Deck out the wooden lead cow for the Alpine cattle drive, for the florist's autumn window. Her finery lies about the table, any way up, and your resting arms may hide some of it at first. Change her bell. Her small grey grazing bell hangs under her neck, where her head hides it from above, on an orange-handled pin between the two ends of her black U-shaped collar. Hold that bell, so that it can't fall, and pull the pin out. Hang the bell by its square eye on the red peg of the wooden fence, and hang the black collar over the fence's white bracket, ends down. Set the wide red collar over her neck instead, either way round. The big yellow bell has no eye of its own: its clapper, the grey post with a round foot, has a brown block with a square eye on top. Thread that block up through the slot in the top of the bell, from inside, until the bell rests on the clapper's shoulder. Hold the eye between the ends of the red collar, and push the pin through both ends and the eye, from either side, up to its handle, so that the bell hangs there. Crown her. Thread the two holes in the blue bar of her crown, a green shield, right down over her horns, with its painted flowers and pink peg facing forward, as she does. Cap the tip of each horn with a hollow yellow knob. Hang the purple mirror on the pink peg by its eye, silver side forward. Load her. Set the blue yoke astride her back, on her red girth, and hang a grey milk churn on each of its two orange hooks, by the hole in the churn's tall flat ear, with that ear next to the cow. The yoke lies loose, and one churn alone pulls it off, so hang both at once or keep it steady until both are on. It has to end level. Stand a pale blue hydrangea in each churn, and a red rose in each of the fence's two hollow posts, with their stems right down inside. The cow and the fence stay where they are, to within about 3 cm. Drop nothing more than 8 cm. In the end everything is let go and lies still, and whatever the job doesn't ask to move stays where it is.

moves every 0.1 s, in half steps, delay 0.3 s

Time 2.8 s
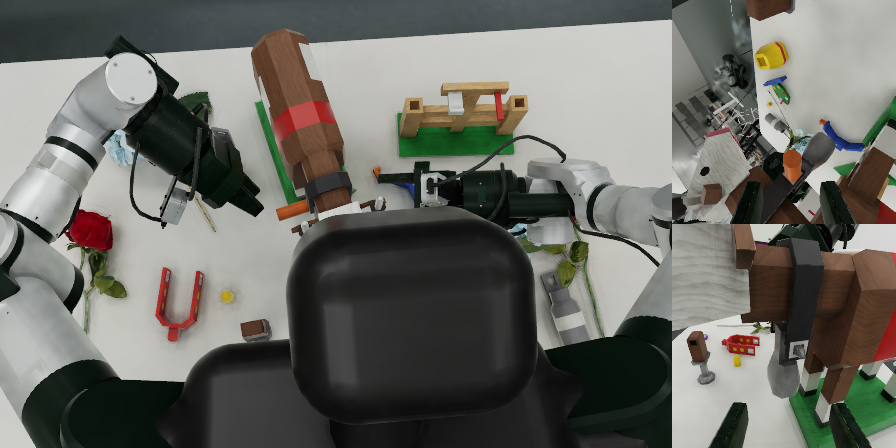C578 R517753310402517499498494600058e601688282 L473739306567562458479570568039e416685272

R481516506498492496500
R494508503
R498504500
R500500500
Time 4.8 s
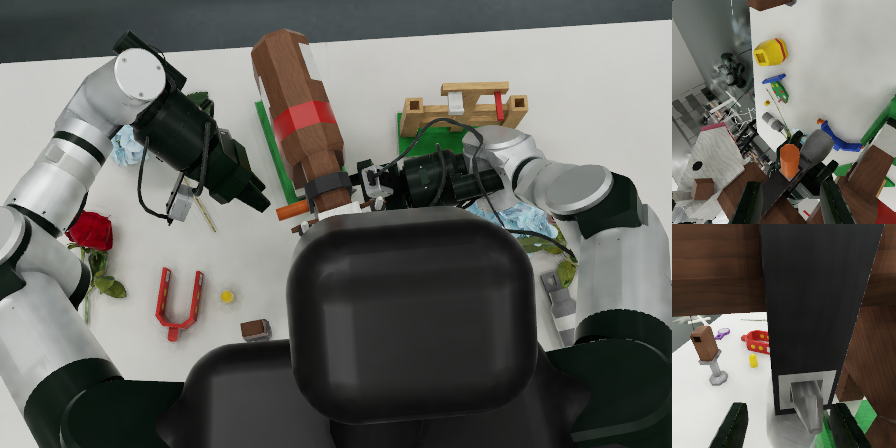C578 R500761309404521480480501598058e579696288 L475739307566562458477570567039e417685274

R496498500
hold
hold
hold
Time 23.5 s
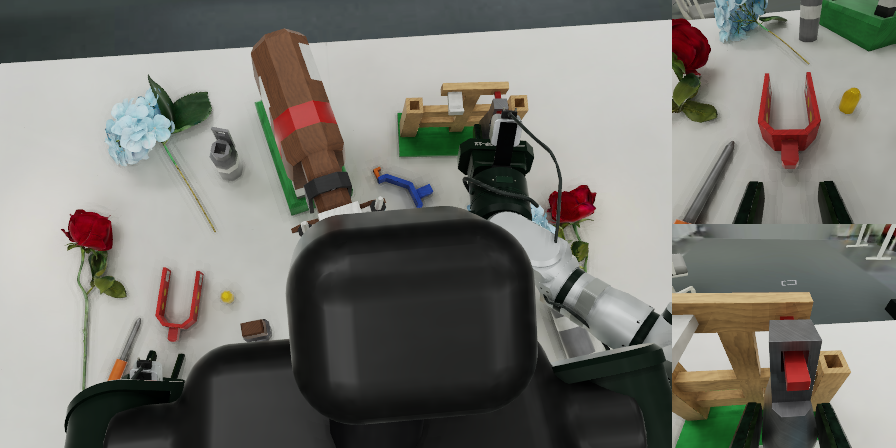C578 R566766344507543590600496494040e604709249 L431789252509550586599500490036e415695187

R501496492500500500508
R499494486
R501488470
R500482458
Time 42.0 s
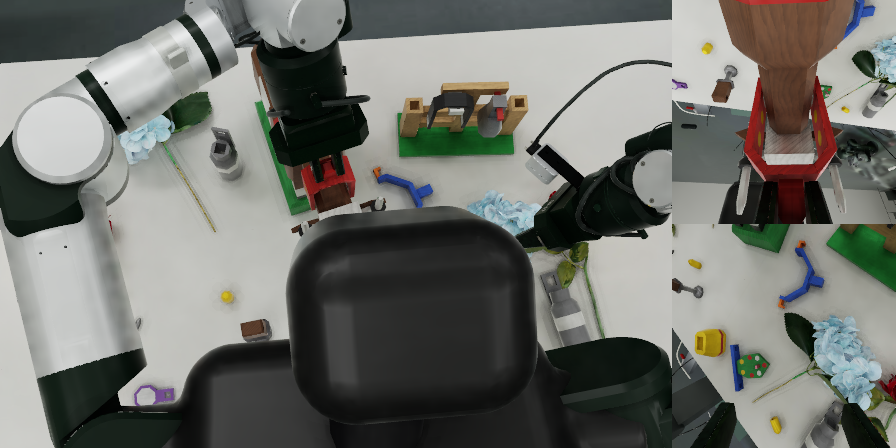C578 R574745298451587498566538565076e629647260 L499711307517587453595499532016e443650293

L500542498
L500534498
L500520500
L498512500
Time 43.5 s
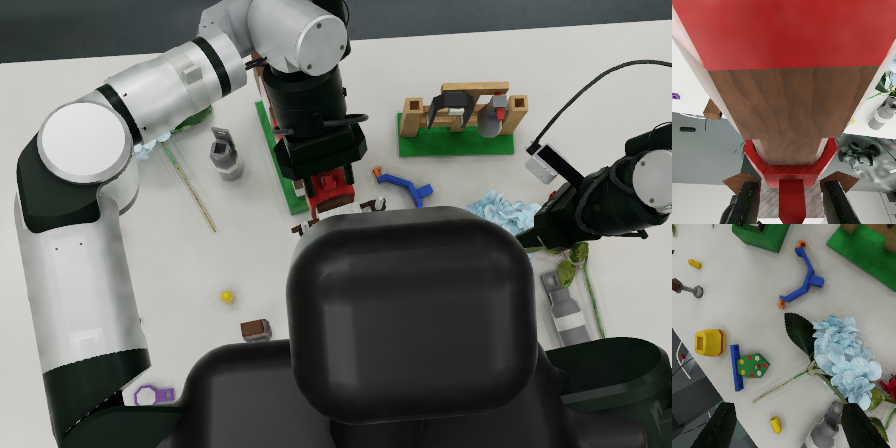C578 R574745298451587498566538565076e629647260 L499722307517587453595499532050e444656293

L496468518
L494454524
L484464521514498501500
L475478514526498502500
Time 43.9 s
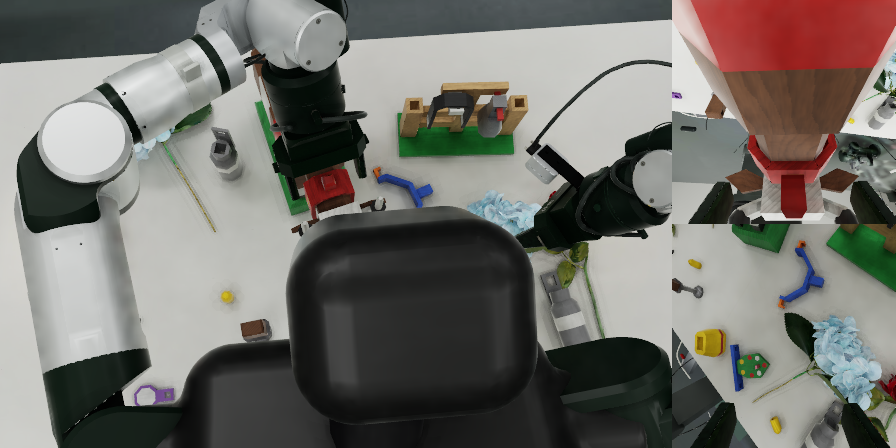C578 R574745298451587498566538565076e629647260 L499721308516587453595500532082e444655293

L461488506536498505500
L457494504540500506500
L454496502544504506500
L453498504548506506500
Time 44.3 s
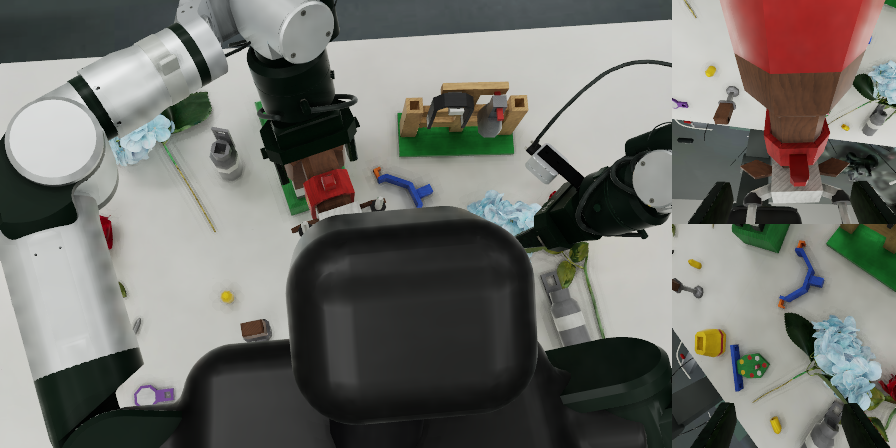C578 R574745298451587498566538565076e629647260 L495715312516592464594497534082e438649292

L453502504552512505500
L451506504554518505500
L452510502556524503500
L452512502556530503500
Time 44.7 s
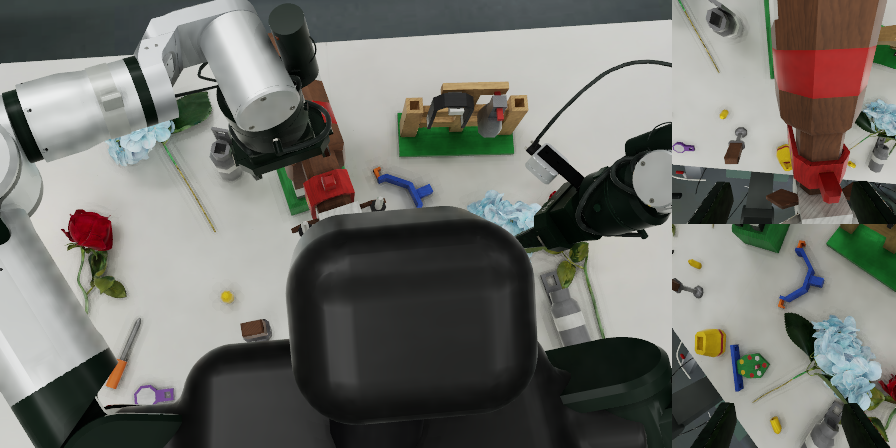C578 R574745298451587498566538565076e629647260 L485715314511599496595490529082e424642285

L456520500550534503500
L462524499546536502500e436534448
L466528497542538500500e437540442
L470532495538542499500
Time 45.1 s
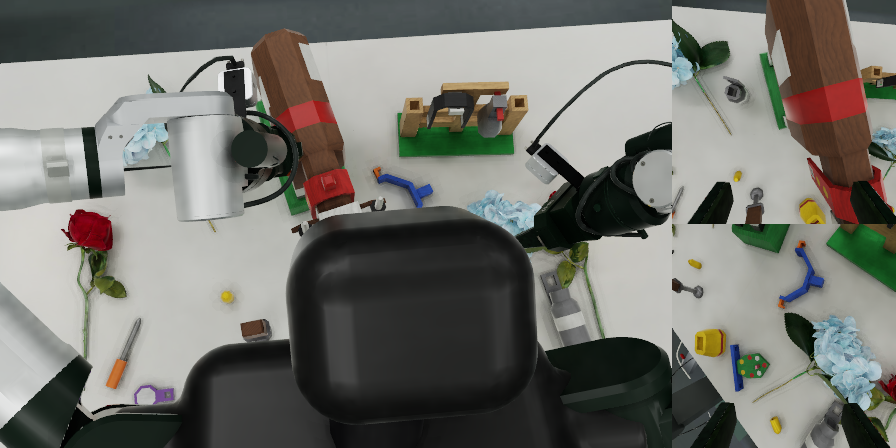C578 R574745298451587498566538565076e629647260 L476717316512593535599485505082e411639276

L470538495534546501500
L472542493534550499500
L472548493530554499500
L472554493526556500500
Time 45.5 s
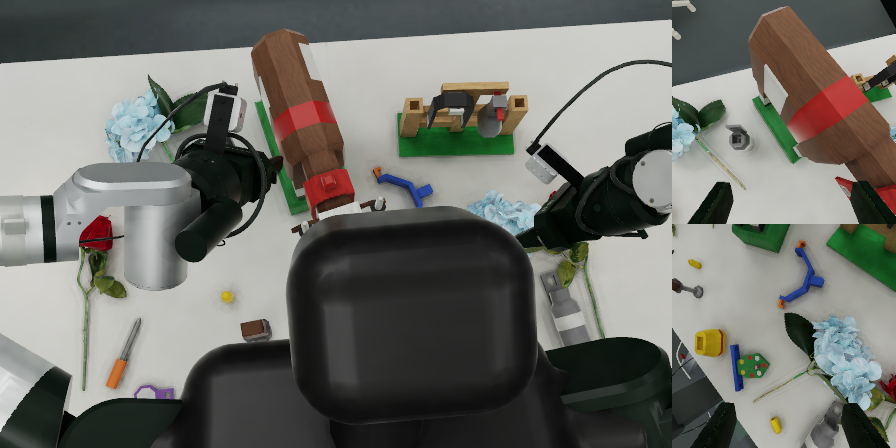C578 R574745298451587498566538565076e629647260 L470721317527577557595489470082e399646264

L480550494522552500500
L484548495518548502500
L492544495514546499500
L495542493510542499500
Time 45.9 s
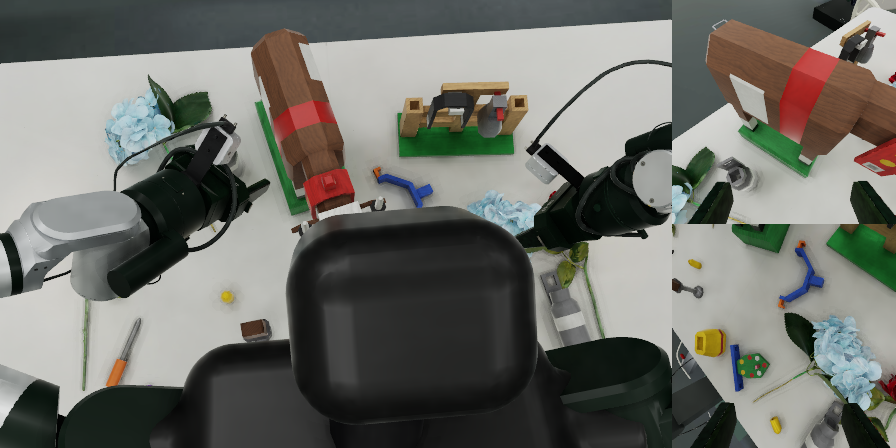C578 R574745298451587498566538565076e629647260 L467730316552563557574499433082e393652254

L499550490510550499500
L505558488510558499500
L509562485506560499500e534558547
L516562483504560498500e546550564
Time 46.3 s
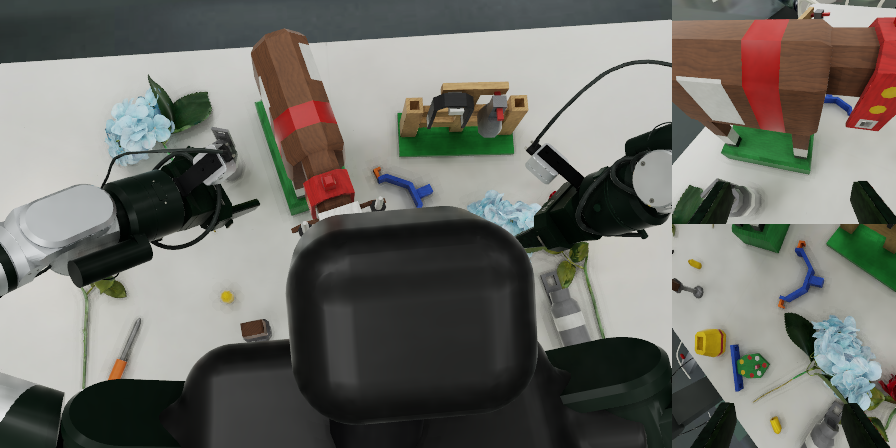C578 R574745298451587498566538565076e629647260 L466739314570558541546507411082e392663250

L524560480502558500500
L528564474500558502500
L536568463498560502500
L542568458496558504500
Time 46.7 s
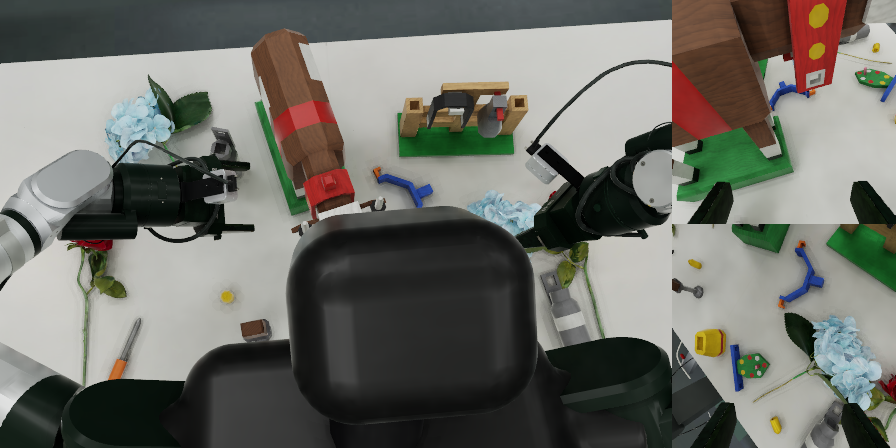C578 R574745298451587498566538565076e629647260 L469752310582556509503511401082e400676259

L554572441494556503500
L561572429494556503500
L566566414491548505500
L569558410493540505500
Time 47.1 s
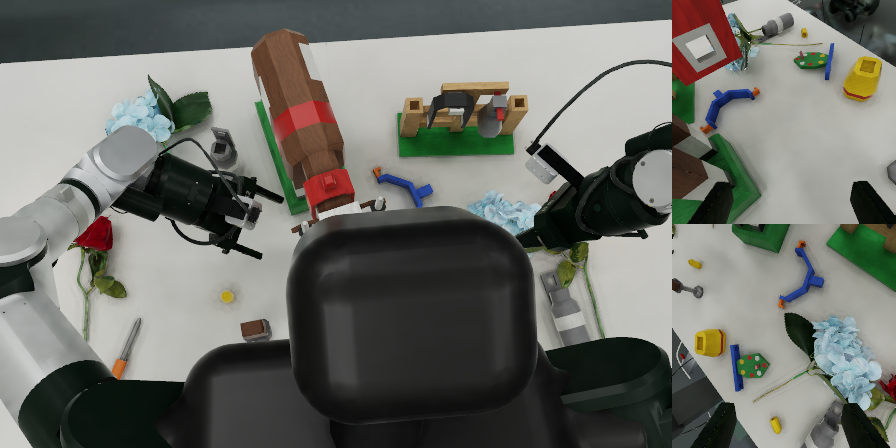C578 R574745298451587498566538565076e629647260 L476767301577557473461509408082e416688270

L567548402494532503500
L568540398494526501500
L564530391496518502500
L564522389498512502500
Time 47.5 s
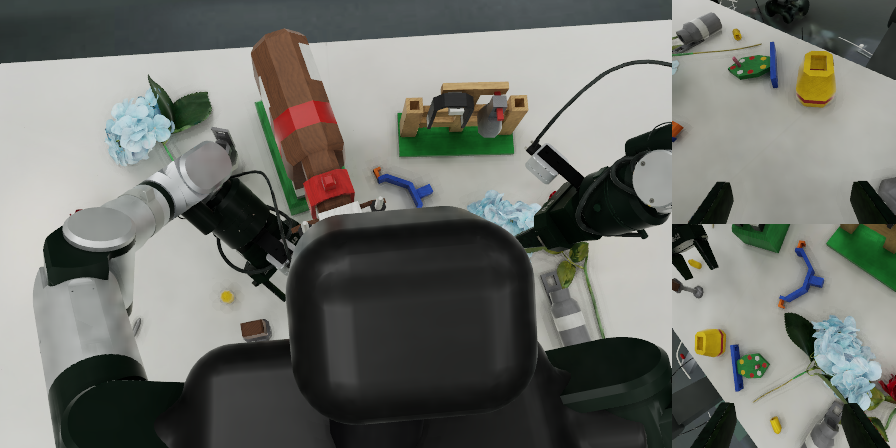C578 R574745298451587498566538565076e629647260 L490780283562557447433503426082e434697274

L544512420498506500500
L525506450
L510502481e504496504
L501498492e503494508
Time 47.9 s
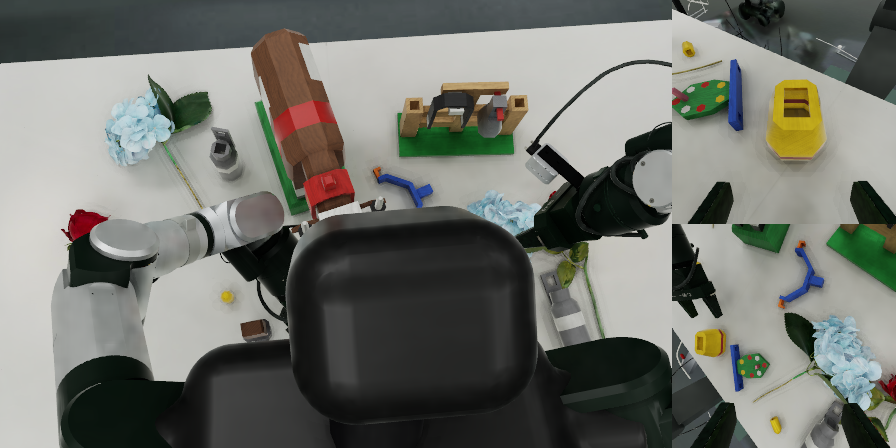C578 R574745298451587498566538565076e629647260 L503786262555557439425500433082e437702272

L498498502
hold
hold
L509506495
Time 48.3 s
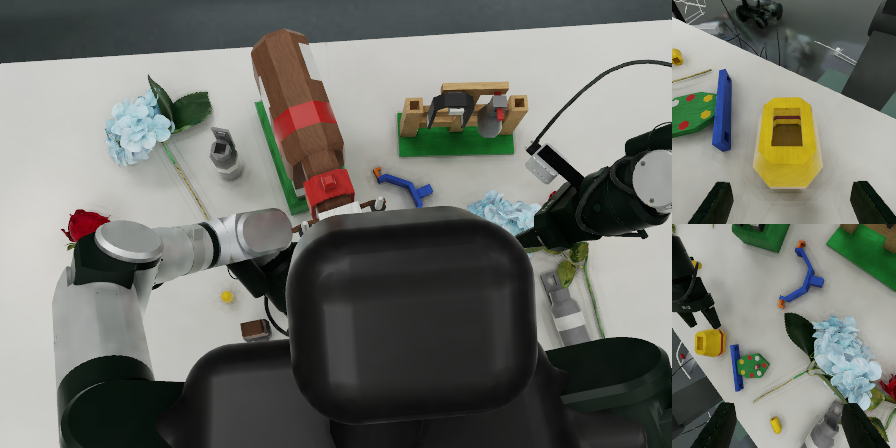C578 R574745298451587498566538565076e629647260 L505787258555557438425500434082e438702272

L515516487
L524524476
L527530470
L525526472
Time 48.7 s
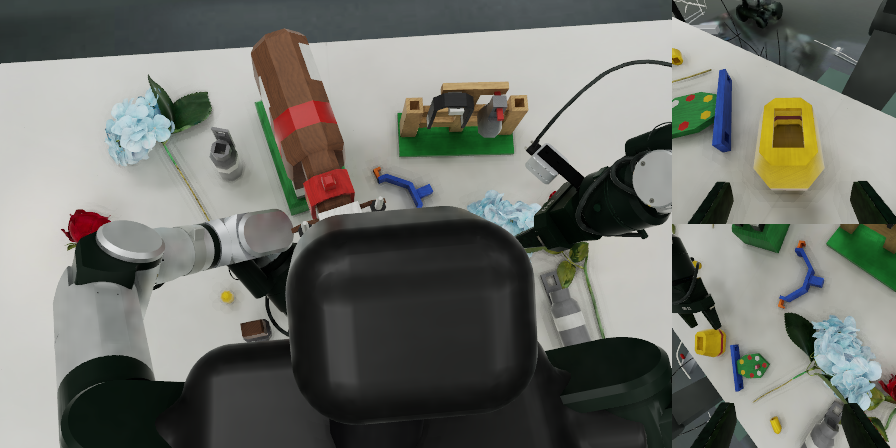C578 R574745298451587498566538565076e629647260 L506787257555557438425500434082e438702272

L518520478
L509514487
L505508490
L500504496
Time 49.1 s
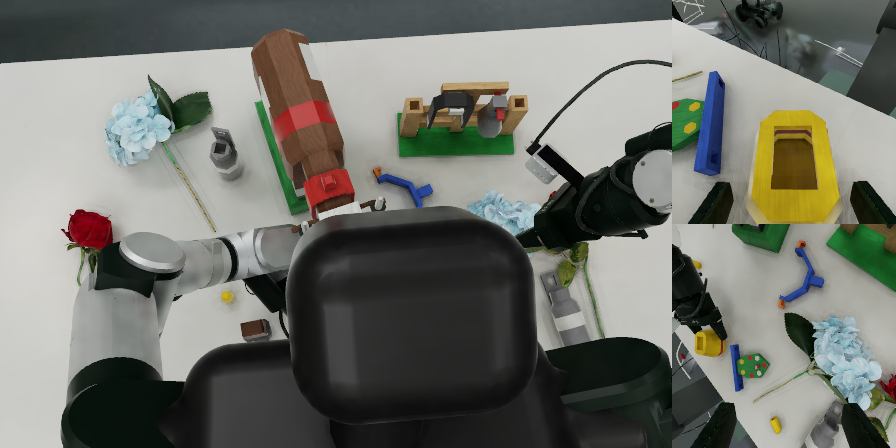C578 R574745298451587498566538565076e629647260 L511792252555557438425500434082e443706269

hold
hold
hold
L500500498500500500460
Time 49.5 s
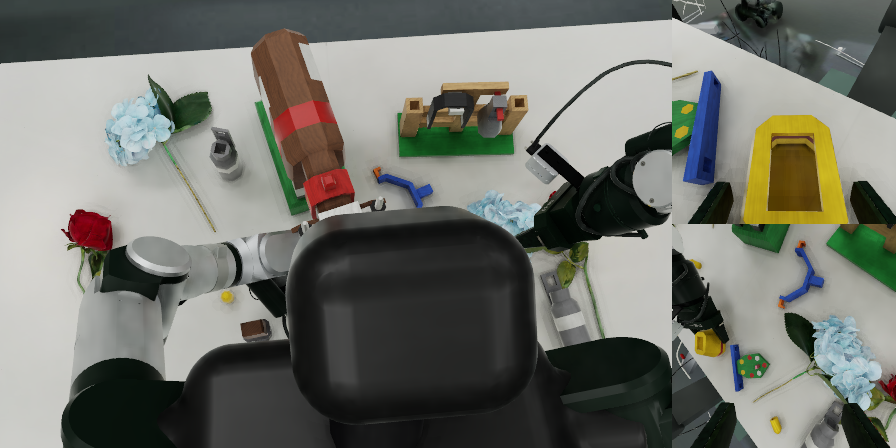C578 R574745298451587498566538565076e629647260 L512794251555557438425500434082e445707268

L500500498500500500460
L500500498500500500460
L500500500500500500460
L500500500500500500460
L498500500500500500460
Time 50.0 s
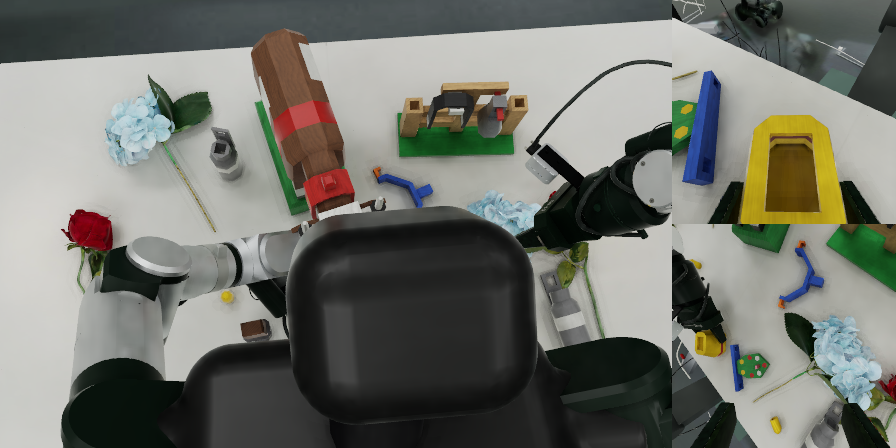C578 R574745298451587498566538565076e629647260 L512794251555557438425500434062e445707268

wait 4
L500492500
L500484500
L498462502498498498490
L496442504498494496490
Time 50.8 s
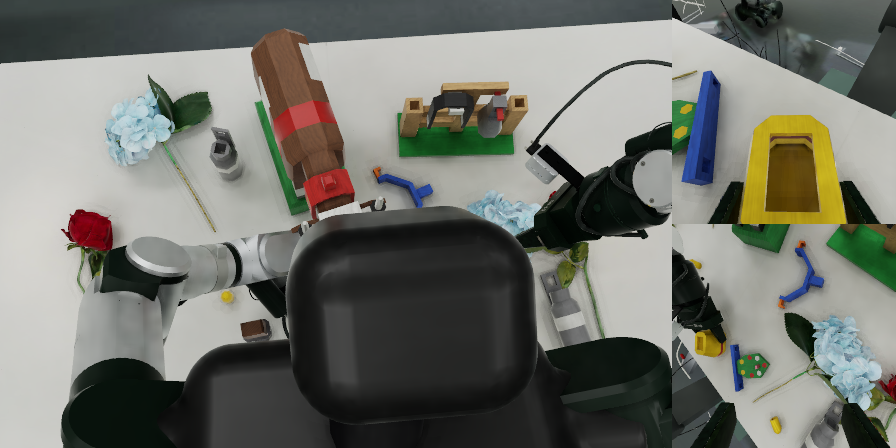C578 R574745298451587498566538565076e629647260 L512793250555557438425500434062e443706269

L488424503499488492490
L482414500497484488490
L474404502495476488490
L470398503495472488490
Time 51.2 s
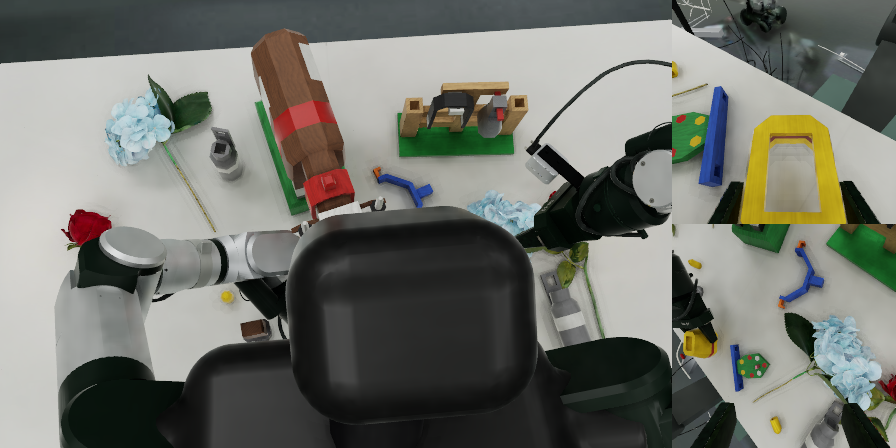C578 R574745298451587498566538565076e629647260 L511785250558555440428501431062e435702270

L456398502495468486490
L447400505495464486490
L433412508495458489490
L425424511497454494490
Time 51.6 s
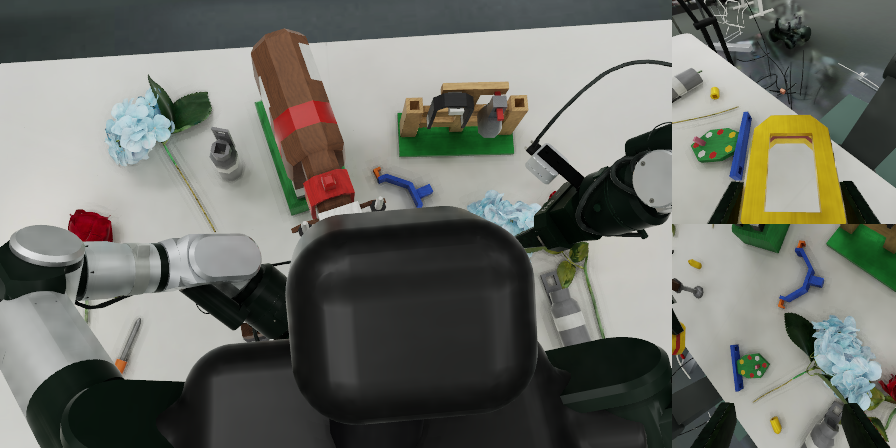C578 R574745298451587498566538565076e629647260 L504766250572548450441505420062e415691266

L414450516498450500490
L412468520498448502490
L407500526495446510490
L407522530492444517490
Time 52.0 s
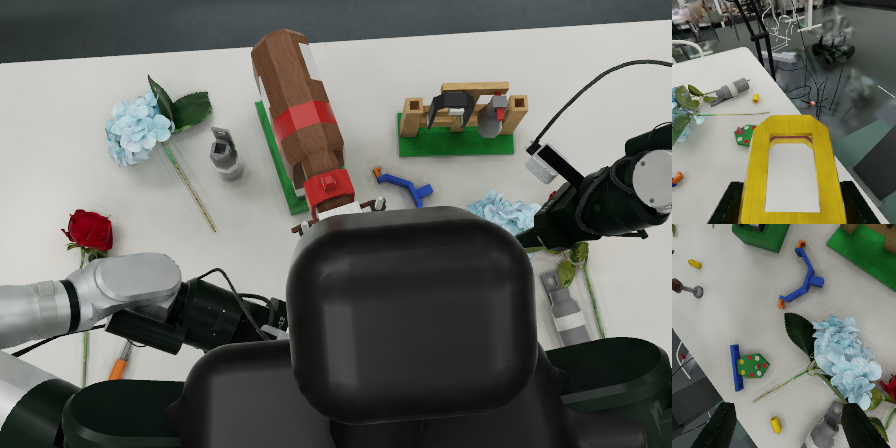C578 R574745298451587498566538565076e629647260 L490749253587542474468506405062e396678250

L427552531490450523490
L449570531490456525490
L478552520495476514490
L495526506498494502490
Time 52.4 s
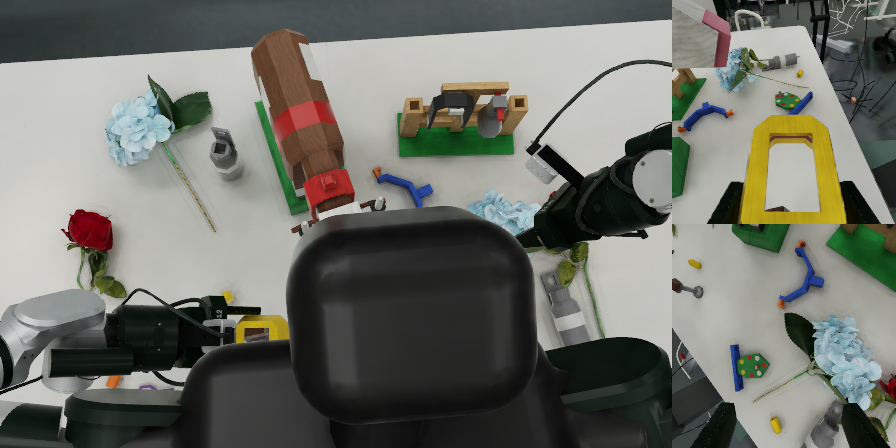C578 R574745298451587498566538565076e629647260 L472750259587549507506502400062e388668233

L502508502
hold
hold
hold
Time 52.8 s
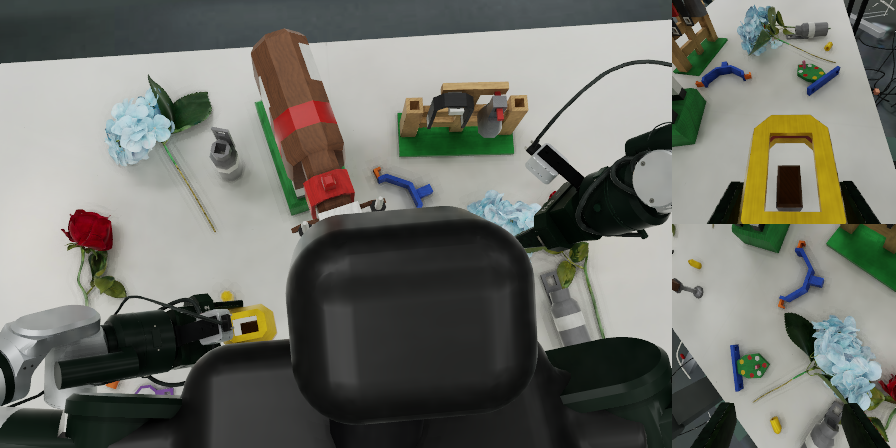C578 R574745298451587498566538565076e629647260 L467759262580557517521500402062e388670230

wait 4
L502504502502500498490
L502506502503502494490
L500514500
L498522500
L500534498
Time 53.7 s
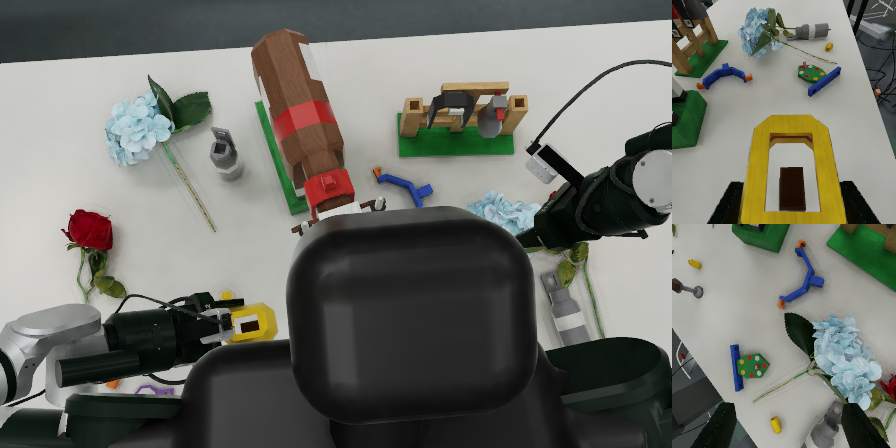C578 R574745298451587498566538565076e629647260 L467760262581555517520501402062e389671230

L500544498
L500548498
L500548498
L500548498
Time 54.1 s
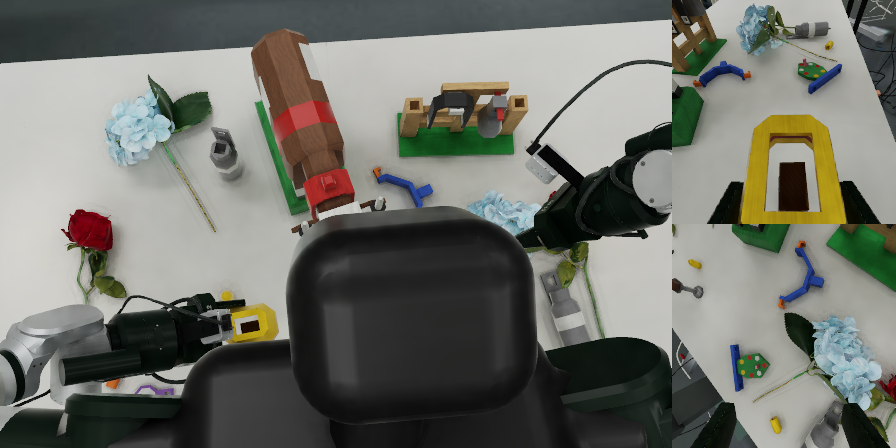C578 R574745298451587498566538565076e629647260 L467765263582554517520500402062e390676230

L500548498
L500548500
L500548500
L500548500
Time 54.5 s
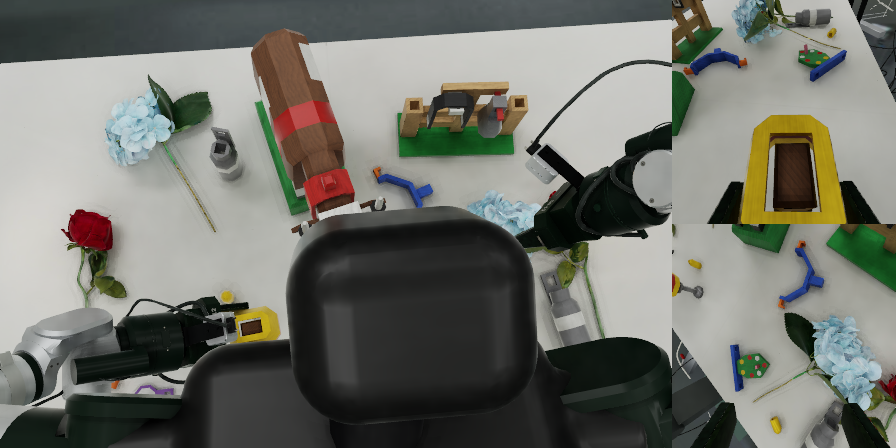C578 R574745298451587498566538565076e629647260 L467775262582554517520500402062e394685230

L500548498
L500538498
L500530498
L500518500
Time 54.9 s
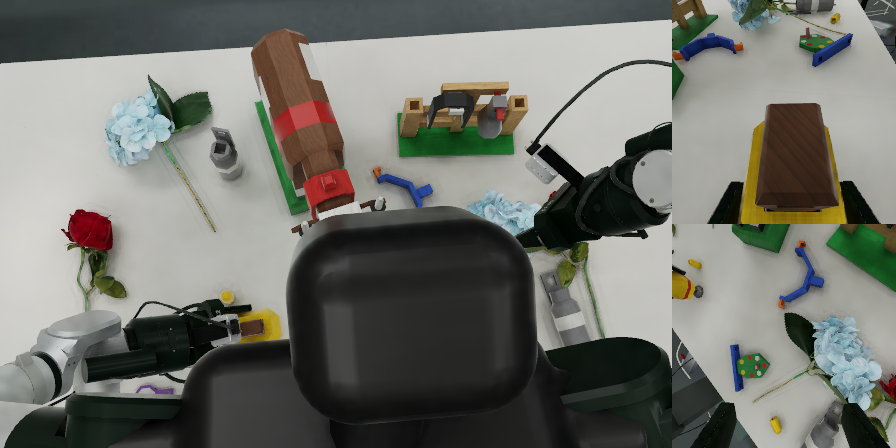C578 R574745298451587498566538565076e629647260 L467785263582554517520500402062e398692230

L500510500
L500504498
hold
hold
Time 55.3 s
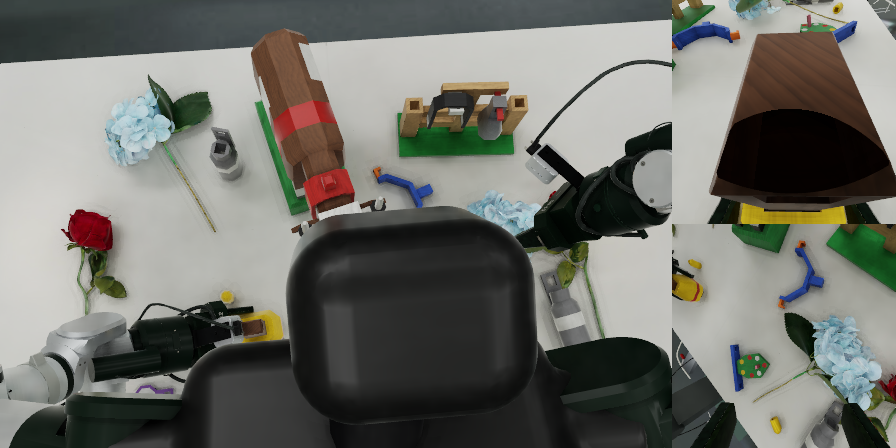C578 R574745298451587498566538565076e629647260 L467790263582554517520500402062e401697231

hold
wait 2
L500500500500500500514
L500500502500500500514
L500500502500500500512
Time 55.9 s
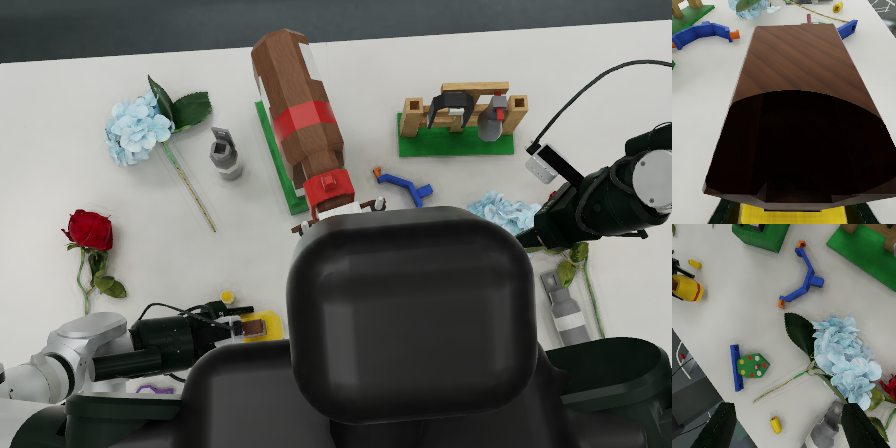C578 R574745298451587498566538565076e629647260 L467790263582554517520501402062e402697231

hold
L494496499
L488492499
L474482496
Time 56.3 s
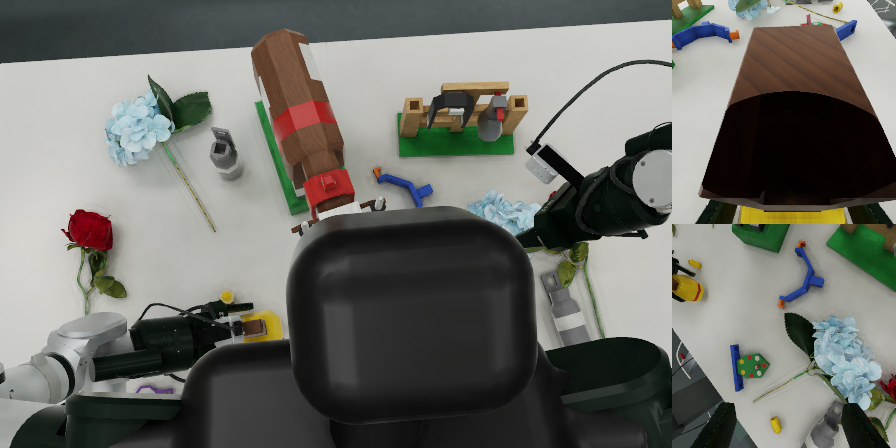C578 R574745298451587498566538565076e629647260 L467790262582554517520500402075e402697231

L465476493
L456482494491488511500
L454486494482476520500
L450490493471464529500
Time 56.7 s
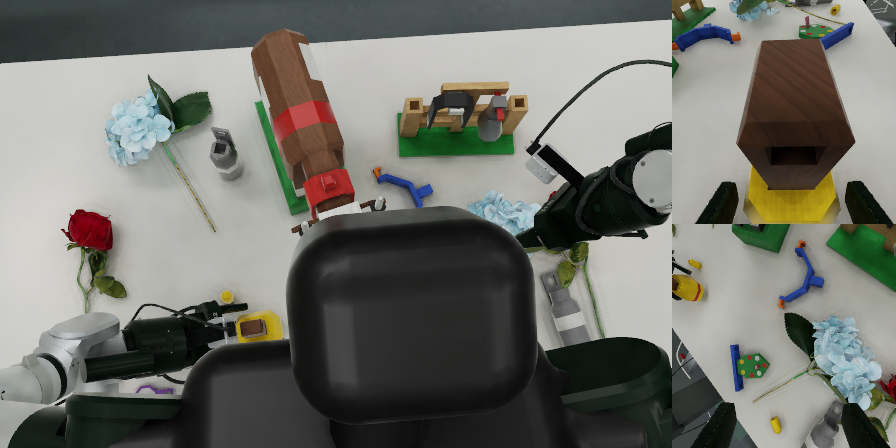C578 R574745298451587498566538565076e629647260 L464788262582554516519501402075e399694230

L447496491464454539500
L447496491464454541500
L446494493464454539500
L438494496464454541500
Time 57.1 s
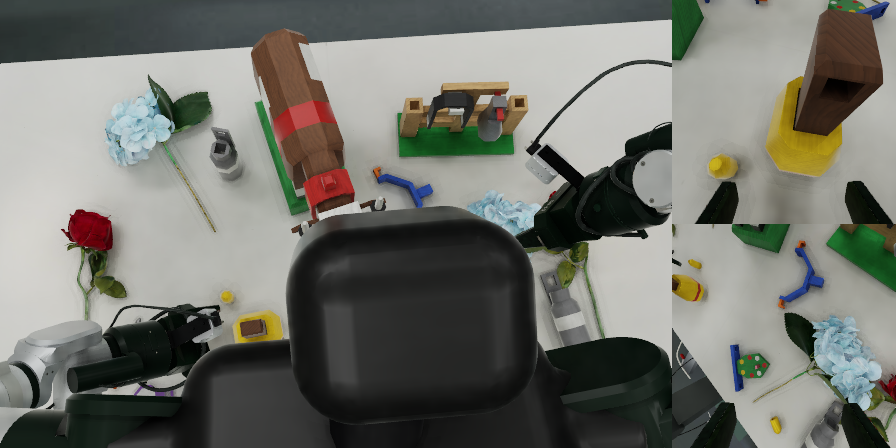C578 R574745298451587498566538565076e629647260 L454786261567571522541490409075e393684229

L434494496464454541500
L424494497464454541500
L416494494464454541500
L398492495468460537500e499478516
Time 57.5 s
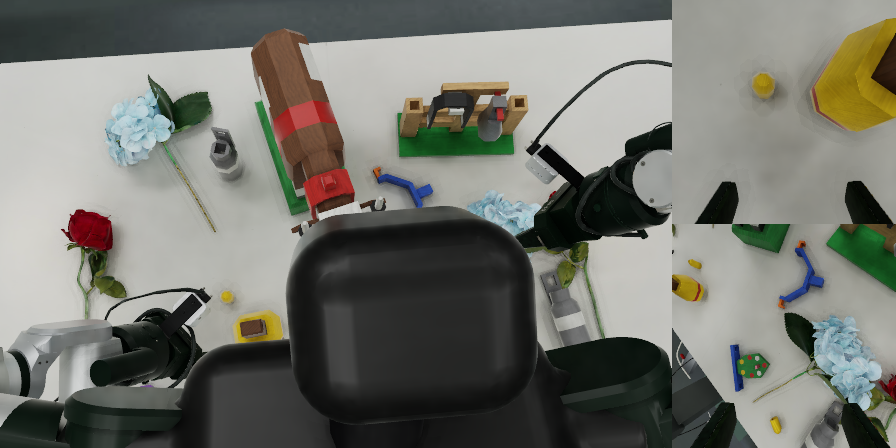C578 R574745298451587498566538565076e629647260 L441786259534592518573486433075e390674236

L388492494473464532500e496480504
L410496496484476519500
L448496501495492508500
L478498500
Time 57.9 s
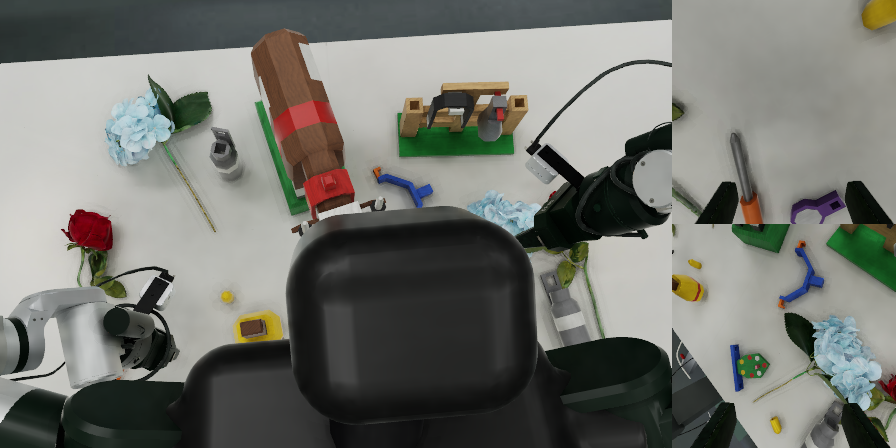C578 R574745298451587498566538565076e629647260 L422785257505600499592495462075e390669243

L490498501
hold
hold
L498500500500500500460
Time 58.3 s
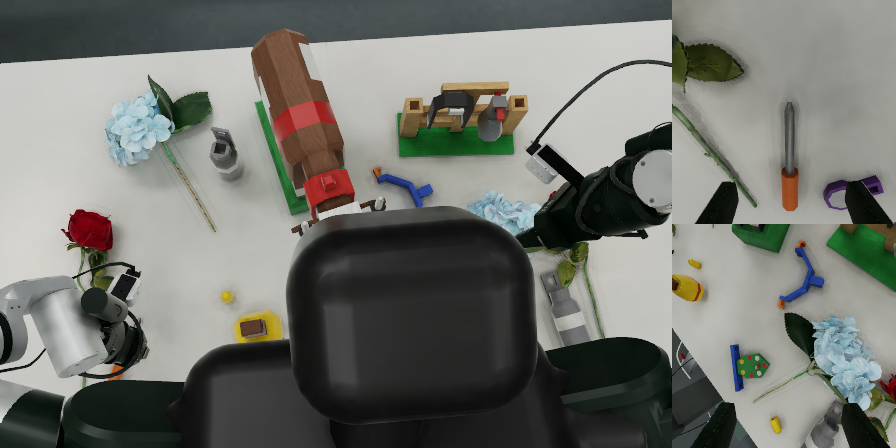C578 R574745298451587498566538565076e629647260 L413785257499600494595499469075e390666243

L500500500500500500460
L498512498500500500468
L498524498500500500487
L499540492
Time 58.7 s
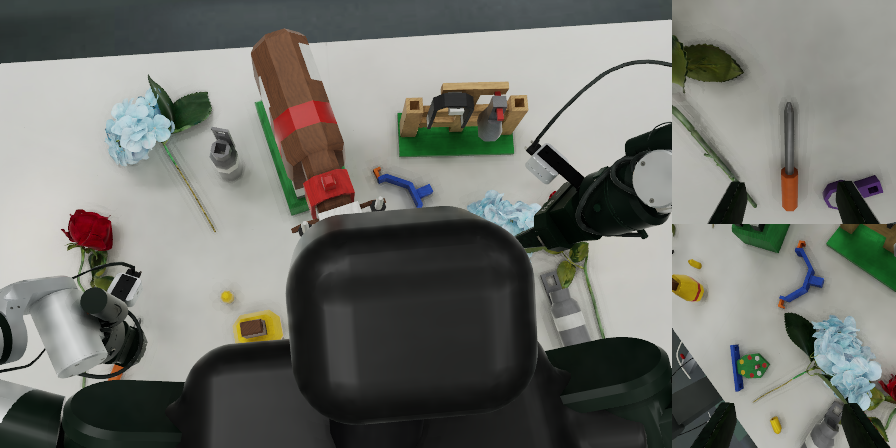C578 R574745298451587498566538565076e629647260 L413785257499600494595499469052e390667243

L499550492
L501544490
L503536492
L501522494
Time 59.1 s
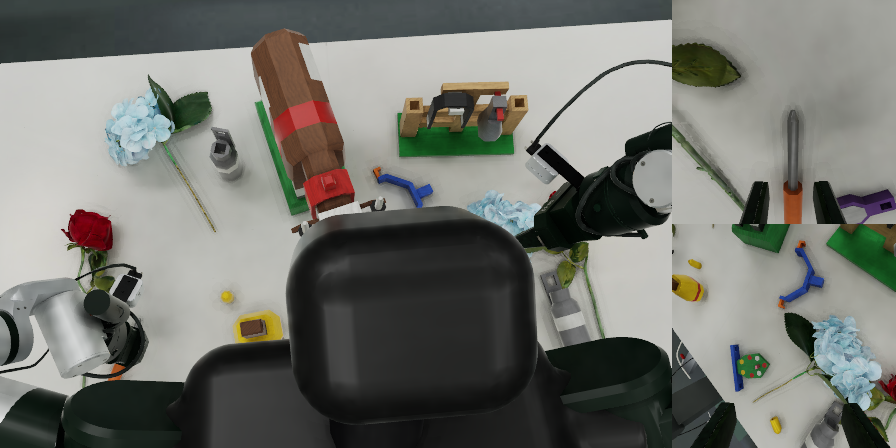C578 R574745298451587498566538565076e629647260 L412791257499600495595500469029e391670244

L500512496
L500504498
L502502496
L502502496
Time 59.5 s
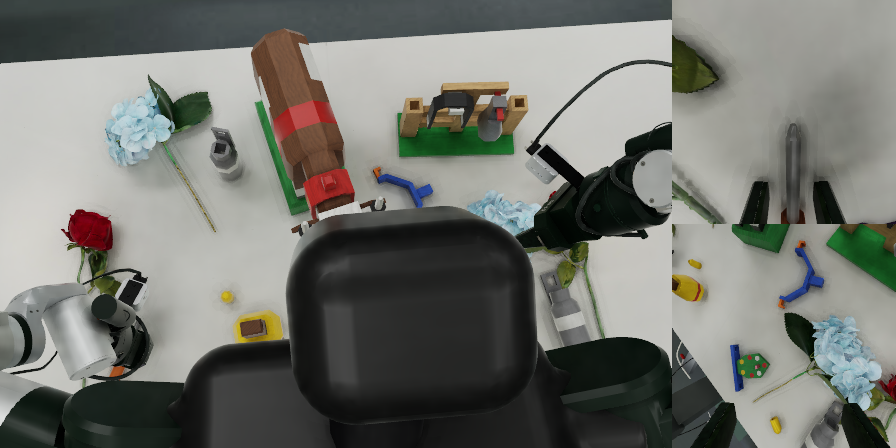C578 R574745298451587498566538565076e629647260 L412796256499600495595500469029e393676245

L502502496
L502502496
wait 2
L500500500500502498471
L500500500500502498471
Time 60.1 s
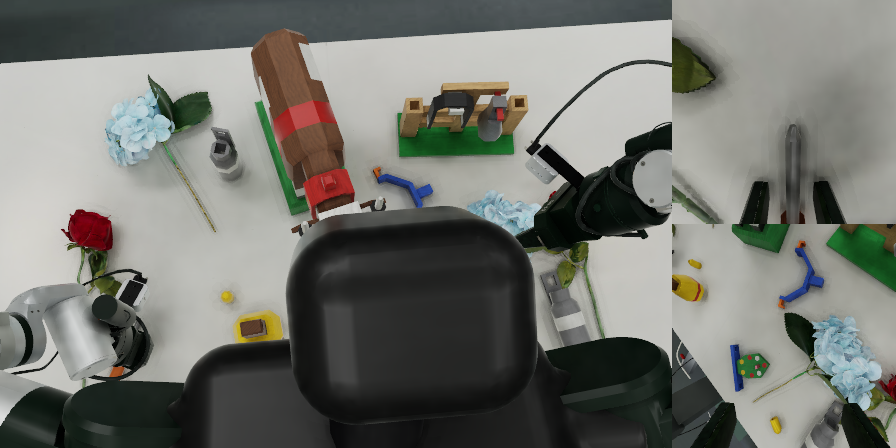C578 R574745298451587498566538565076e629647260 L412797256499600494595499469029e393676245

L498500500500500500485
L498498502502500500493
L498498502502500500493
L500500500500500500493
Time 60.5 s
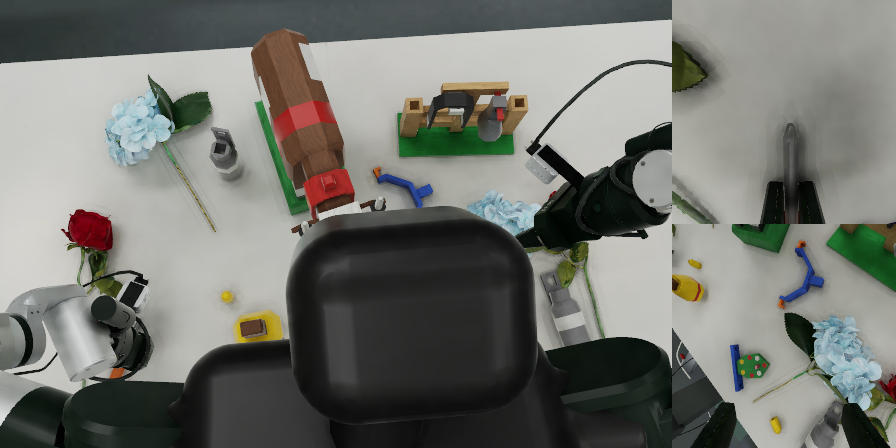C578 R574745298451587498566538565076e629647260 L412797255500600494595498468009e393676245

hold
hold
hold
hold
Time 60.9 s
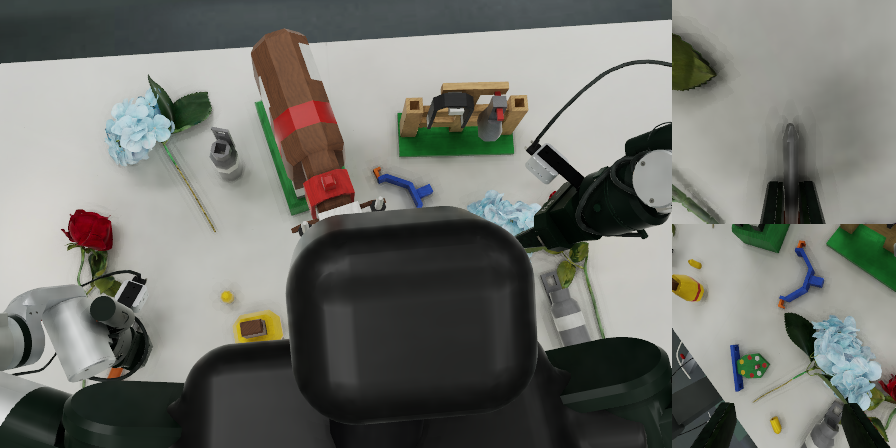C578 R574745298451587498566538565076e629647260 L412797256499600495595499468009e393676244

R478480516504502498462 L500492500
R457462530506502499462 L500484500
R434440546522506500475 L517458516
R425432551532510499494 L533436531
R432436544536508501500 L557422555507500495493
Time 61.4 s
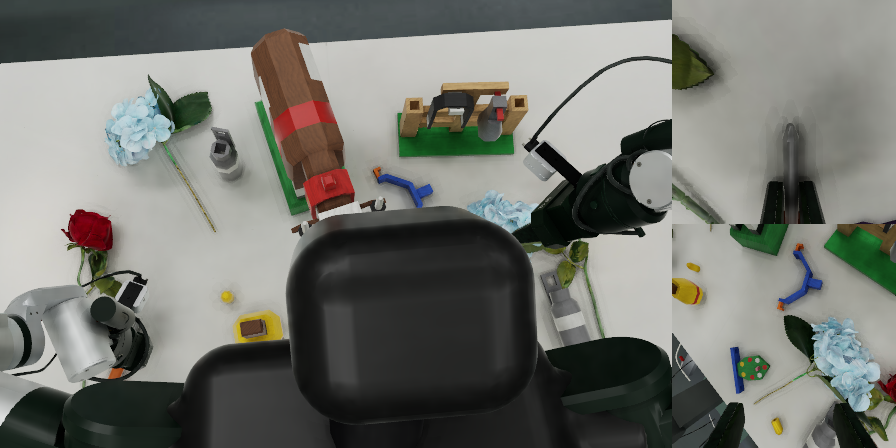C578 R571741301452588500567536564044e629646260 L412796255499600495595499468009e392674245

R442448537536508503500 L568416565509500491493
R455460528532508505500 L576412571511502487493
R460464522530506507500 L574412571513502485493
R466470519527504509500 L574412569516502483493
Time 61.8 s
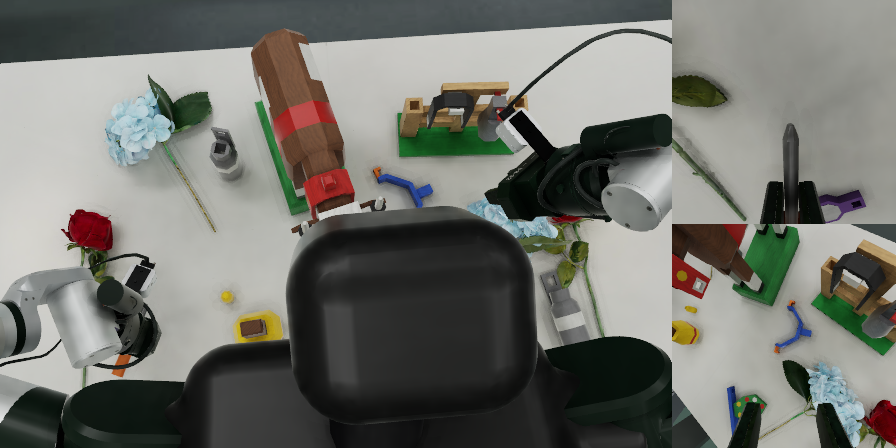C578 R559731310454586522573523565039e628643260 L420783262501600496595498468009e391667246

R468474515525504508500 L574412569518502482493e496470496
R472476516523504508500 L576412569520502478493e495472491
R470476515525502510500 L574412565520502474493
R470476515527502513500 L574412565525504472493
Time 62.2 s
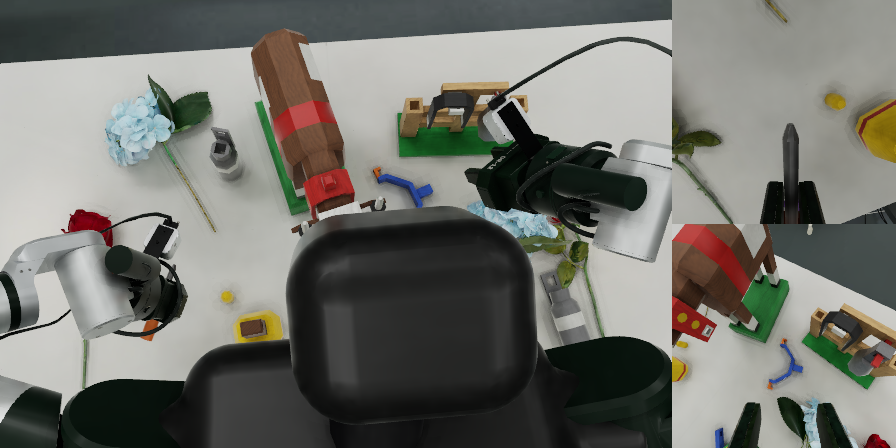C578 R552724316452576542576512564039e628642260 L435765276512599506594490467009e390659247

R469476513527502513500 L574410569527504470493
R468474515529502517500 L574410567529504469493
R466472519532500521500 L574410569531502467493
R468474519534498523500 L574412565532504463493
